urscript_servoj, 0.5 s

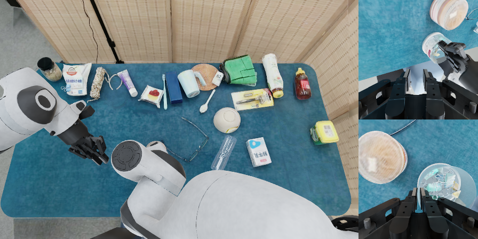R joints 12 17 36 -139 -21 151 74, 318 121 80, 1 -1 -100, -81 -58 0, 6. L joints 19 1 -2 -138 -20 102 -22, 337 271 177, -44 -48 -76, 19 -87 45, 22. Camera 236 2 844, 37 3 -93, 10 -100 0
servoj([0.2022, 0.2884, 0.6253, -2.4252, -0.3705, 2.6306, 1.2948]) # right
rq_move(236) # right
servoj([0.3347, 0.0251, -0.0336, -2.4132, -0.3505, 1.7867, -0.3782]) # left
rq_move(188) # left

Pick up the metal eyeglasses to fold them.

servoj([0.2001, 0.2982, 0.6229, -2.4261, -0.3775, 2.6436, 1.2974]) # right
rq_move(166) # right
